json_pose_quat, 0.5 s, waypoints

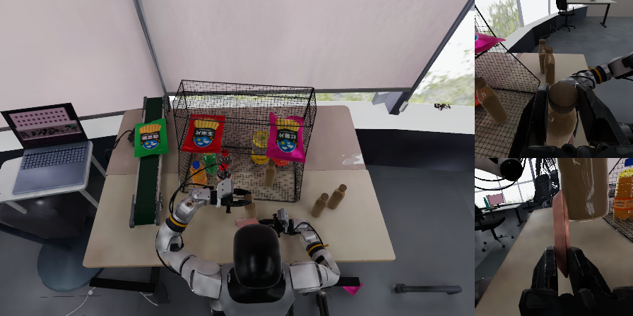R 231 -34 71, 5 100 1, 99 -5 -15, 10. L 259 2 257, 4 -98 -18, -100 -4 0, 26. Camera -156 47 1129, 55 -1 -83, -4 -100 -1
{"right": {"position": [0.231, -0.034, 0.071], "rotation": [0.529, -0.544, -0.444, -0.477], "gripper": 0.010}, "left": {"position": [0.259, 0.002, 0.257], "rotation": [0.443, 0.553, -0.534, 0.461], "gripper": 0.026}}

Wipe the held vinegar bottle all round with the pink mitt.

{"right": {"position": [0.233, -0.027, 0.107], "rotation": [0.441, -0.556, -0.444, -0.548], "gripper": 0.000}, "left": {"position": [0.292, 0.065, 0.257], "rotation": [0.406, 0.601, -0.477, 0.497], "gripper": 0.000}}
